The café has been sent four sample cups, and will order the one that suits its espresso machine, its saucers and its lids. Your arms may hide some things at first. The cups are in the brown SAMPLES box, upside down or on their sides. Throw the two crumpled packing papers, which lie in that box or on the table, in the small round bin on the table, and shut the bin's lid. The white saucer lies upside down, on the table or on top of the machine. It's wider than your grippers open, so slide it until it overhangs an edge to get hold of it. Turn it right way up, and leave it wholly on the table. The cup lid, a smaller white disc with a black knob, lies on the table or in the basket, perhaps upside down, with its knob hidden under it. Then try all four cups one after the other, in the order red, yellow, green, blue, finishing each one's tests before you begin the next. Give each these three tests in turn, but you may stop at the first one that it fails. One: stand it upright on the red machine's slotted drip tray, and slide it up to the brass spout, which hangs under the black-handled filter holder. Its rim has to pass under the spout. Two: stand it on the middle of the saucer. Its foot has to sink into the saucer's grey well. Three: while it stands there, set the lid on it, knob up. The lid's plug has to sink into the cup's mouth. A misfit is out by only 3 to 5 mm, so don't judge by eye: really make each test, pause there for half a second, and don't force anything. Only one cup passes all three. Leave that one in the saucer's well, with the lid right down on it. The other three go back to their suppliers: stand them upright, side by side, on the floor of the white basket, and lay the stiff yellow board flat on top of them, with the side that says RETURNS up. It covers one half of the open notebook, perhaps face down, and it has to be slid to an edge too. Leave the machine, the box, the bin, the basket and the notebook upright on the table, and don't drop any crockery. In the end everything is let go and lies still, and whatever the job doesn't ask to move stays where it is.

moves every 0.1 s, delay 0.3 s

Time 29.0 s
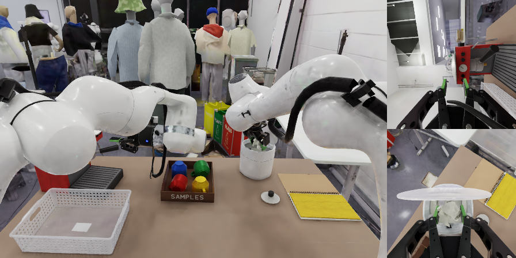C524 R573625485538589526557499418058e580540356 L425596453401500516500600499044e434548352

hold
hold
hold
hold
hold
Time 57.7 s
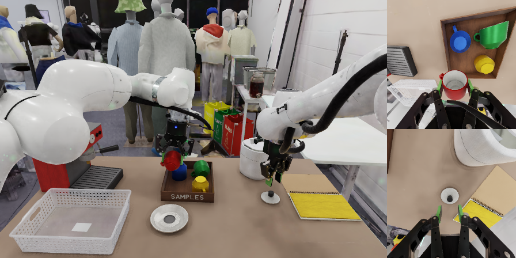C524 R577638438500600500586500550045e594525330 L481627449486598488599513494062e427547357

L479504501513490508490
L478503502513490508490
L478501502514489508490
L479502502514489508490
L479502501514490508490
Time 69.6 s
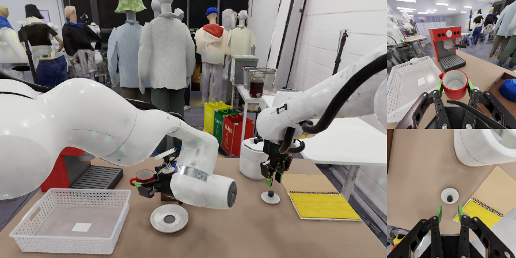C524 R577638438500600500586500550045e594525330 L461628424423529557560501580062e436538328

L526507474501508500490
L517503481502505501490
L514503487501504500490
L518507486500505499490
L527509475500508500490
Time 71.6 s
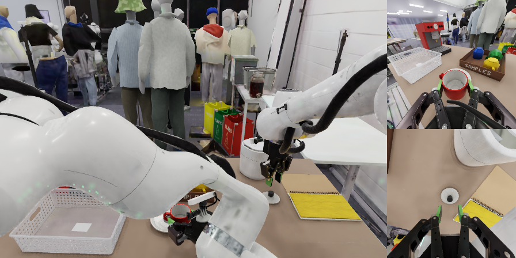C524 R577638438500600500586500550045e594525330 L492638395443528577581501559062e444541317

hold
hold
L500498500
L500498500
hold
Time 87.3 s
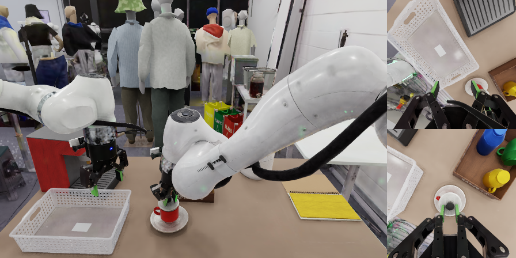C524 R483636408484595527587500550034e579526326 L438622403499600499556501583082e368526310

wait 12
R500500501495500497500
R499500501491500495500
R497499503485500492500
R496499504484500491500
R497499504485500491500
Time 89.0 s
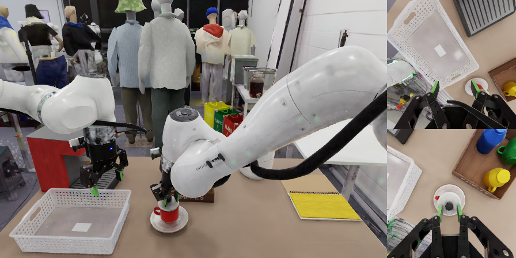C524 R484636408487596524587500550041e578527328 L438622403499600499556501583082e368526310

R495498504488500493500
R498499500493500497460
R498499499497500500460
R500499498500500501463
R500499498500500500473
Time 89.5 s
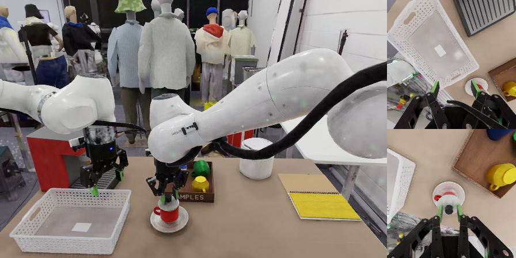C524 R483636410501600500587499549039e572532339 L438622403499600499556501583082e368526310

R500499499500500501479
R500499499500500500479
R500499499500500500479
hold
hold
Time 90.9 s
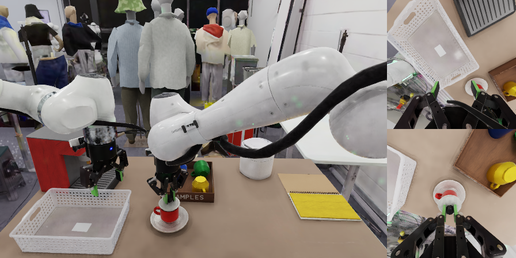C524 R483636408500600500587500550021e572532338 L438622403499600499556501583082e368526310

R500501500500500500508
hold
hold
hold
hold
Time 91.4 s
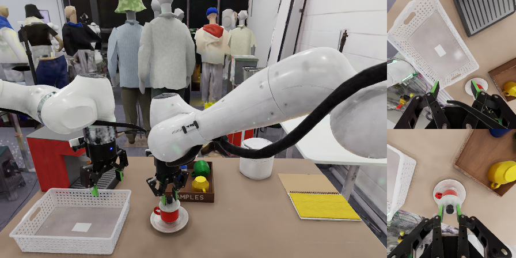C524 R483636408500600500587500550037e572532338 L438622403499600499556501583082e368526310

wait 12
R500500499500500499500
R500500499500500499464
R500500499500500499464
R500500501500500499467
R501500501499500499477
R500500500500500500479
R500500500500500500479
R500500499500500500479
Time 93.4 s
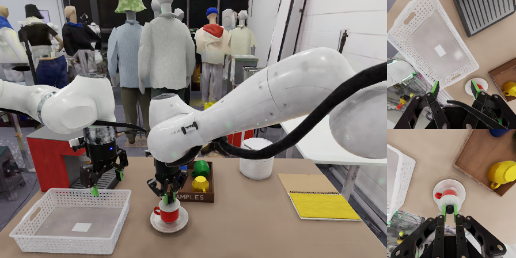C524 R483636408501600500587499550021e572532338 L438622403499600499556501583082e368526310

hold
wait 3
R504488500
R508477500
R522479502
R533491502
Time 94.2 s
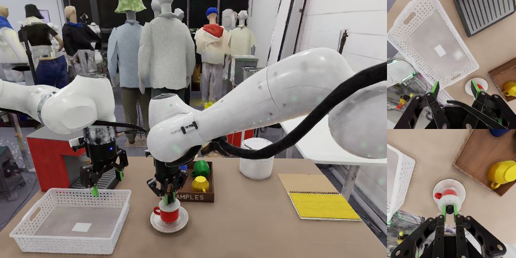C524 R483636408502600500587498550021e573532338 L438622403499600499556501583082e368526310

R539504503
R521502502
R519497500 L507502501
R525498501 L513504501
R539500503 L518506502
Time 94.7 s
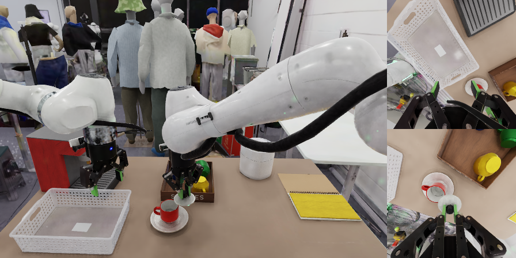C524 R497631409502600500587498549021e578528331 L438622403499600499556501583082e368526311

R524499503 L511504502
R520499501500500502490 L512503503
R525500502 L516504503
R539499504 L523507503
R524498502 L515505502
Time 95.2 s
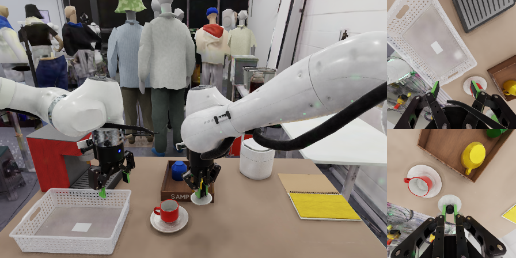C524 R509630410502600500587498549021e583525325 L443624404499600500556501583082e372525313

R519499500 L515504503
R526500502 L518504503
R539500504 L526508503
R523498502 L518507503
R519502501 L516505503
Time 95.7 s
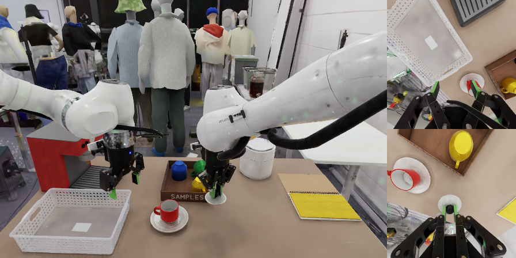C524 R521630410501600499587499549021e587523320 L450626405499600500555501583082e378524316

R525505502 L519504503
R538506504 L527508503
R526516503 L529510504
R511528501 L526509505
R506536502 L523506504
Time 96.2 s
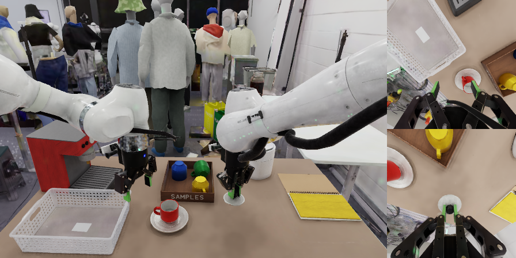C524 R536632411501600499587499549021e591522315 L460629406500600500556500583082e386523320

R505521503 L515504502
R502512503 L515505502
R499511501 L515505503
R500518501 L518506503
R500515502 L515505503
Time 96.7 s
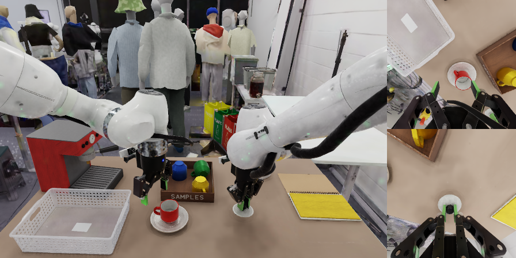C524 R545644412501600499587500549021e591523318 L473633407499600500556501583082e399524324

R500507502 L511503502
R500503502 L508502502
R500504502 L509503501
R500505502 L509503501
R500504502 L508503501
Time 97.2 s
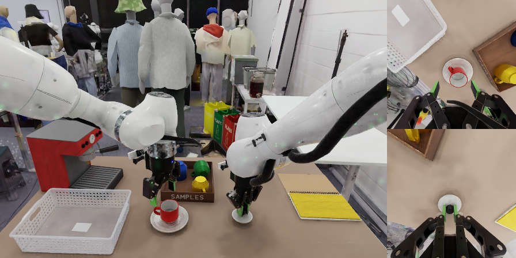C524 R545650411501600499587500549021e590523321 L479635408499600500556501583082e405525326

R500503502 L507503501
R500502502 L506502502
R500502502501500501524 L504501501
R500500502501500501524
R500500501501500501524
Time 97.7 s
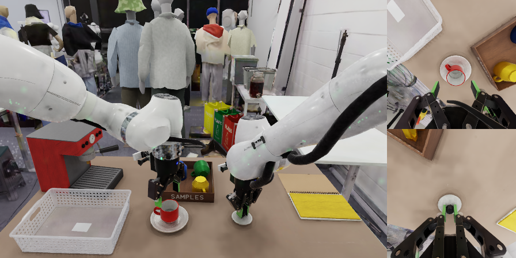C524 R545652411501600499587500549021e590523322 L483636409499600500556501583082e408526326

R500499501500500500515
R500499501500500500507
hold
hold
hold
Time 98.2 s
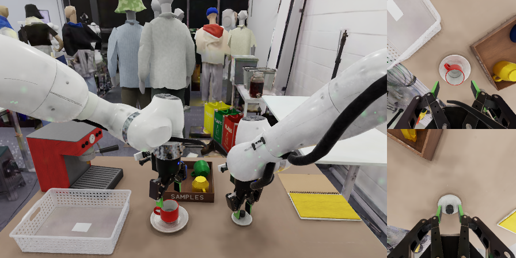C524 R545652412500600500587500549045e590523322 L483636409499600500556501583082e409526327

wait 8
L500510500
L501518500
L501521500
L502511501
L500506500
L499507500
L500510500
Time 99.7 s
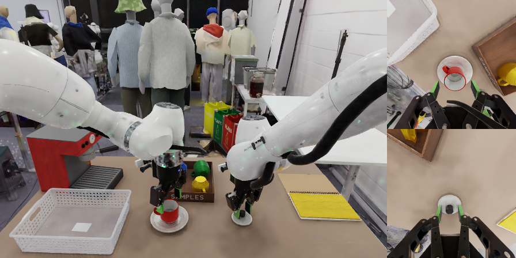C524 R545652412500600500587500549045e590523322 L484643409499600500556501583082e412527328

L501508500
L501506500
L500506500
L500508500
L500505500
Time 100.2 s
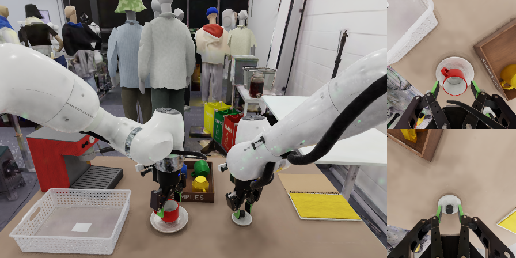C524 R545652412500600500587500549045e590523322 L484647409499600499556501583082e414528328

L501501500501500499460
L500499500500500499460
L499499499500500500460
L499499499500500500460
L500499500500500500460
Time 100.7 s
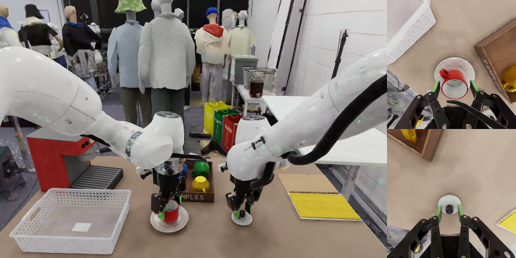C524 R545652412500600500587500549045e590523322 L484649409500600500556500583074e415528329

L500499500500500500460
L500499500500500500460
hold
hold
hold
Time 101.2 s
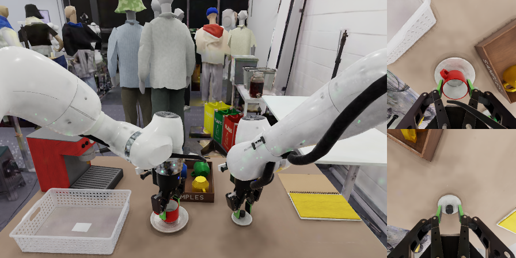C524 R545652412500600500587500549045e590523322 L484649409500600500556500583063e414528329

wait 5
R500493500500500500537 L500486500
R500486500500500500537 L500472500
R500481499500500500534 L499461499
R500483499500499500525 L498462499
R499487499500499501517 L499466500
R496481502500499501508 L487464498500496501490
R495474503 L473461496500493500490
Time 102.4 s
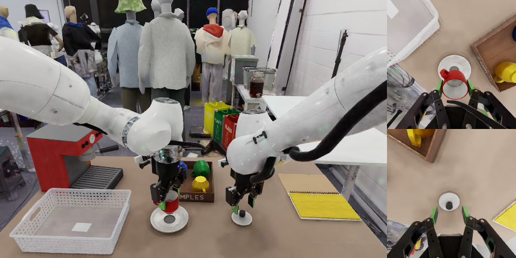C524 R545647412501600500587500549070e591523319 L484637409500600500556500583063e409526326

R493476505500498500495 L463475495500493500490
R492485506499496500495 L463491494500493499490
R491492508499496500500 L466504495500493500490
R494495505 L481502498501496500490
R492495507500497500500 L478498497500495500490
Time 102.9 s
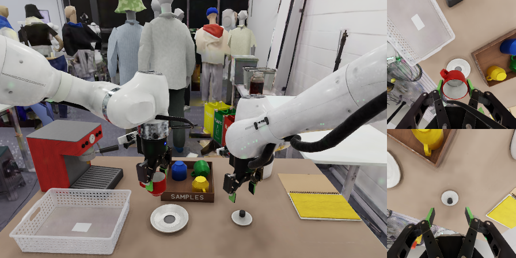C524 R543637414500600500585500552079e592522316 L472621408500600500547500588063e395524322

R490496509501495500500 L474501495500493500490
R486494514501495500500 L463502495500493499490
R492497508 L477499497501496499490
R492498508499497500500 L479500497500496500490
R489498510500495500500 L476502497500494501490
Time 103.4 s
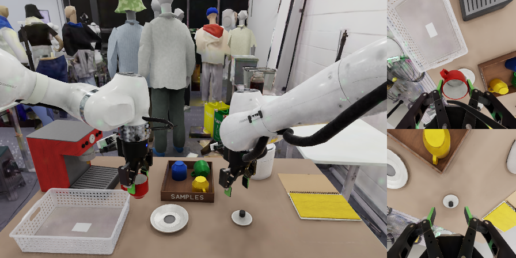C524 R538634419500600500581500558077e590523320 L458621406500600499537501593063e386523317

R484498514500494500500 L463502496500492500490
R490500508500496500500 L476499496501495499490
R492499508500496500500 L479500495501496499490
R490498510500495500500 L476502497500494500490
R485499515500495500500 L463501496500492500490
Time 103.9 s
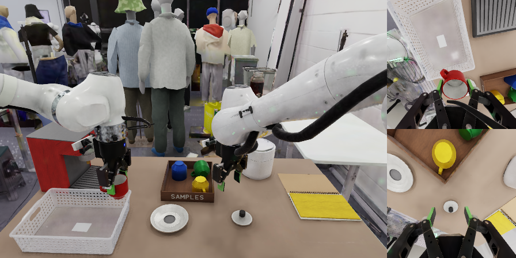C524 R533633424500600500577500564077e588525326 L443621405500600500526500596063e376524311

R490501509499497499500 L476499496500496499490
R492499509500496500500 L480500496500496500490
R489497510500495500500 L475502497500494500490
R484498514500494500500 L462501496500492500490
R490501509499497500500 L476499496501496499490
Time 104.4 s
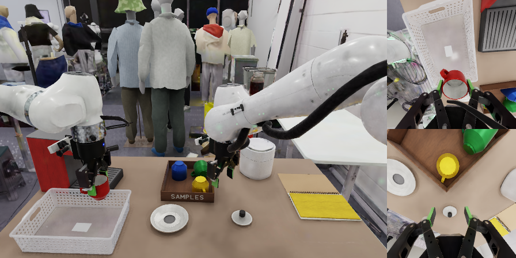C524 R528633430500600500572500570077e585527332 L430621403501600500517500599063e368527303

R491500509500497500500 L483509496500497500490
R489497511500495500500 L482520498500495500490
R484498513500494500500 L476524498500495500490
R485500514500494500500 L486527499
R488499513500494500500 L499531500
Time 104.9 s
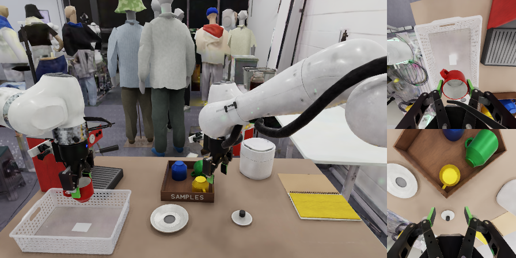C524 R524633434500600500567500575077e583528337 L419622401501600500508500600063e365528297

R488498511500495500500 L503534502
R490499508 L501524502
R492500507500497500500 L500515501
R492498507500497500500 L499514501
R492498507500497500500 L499518501
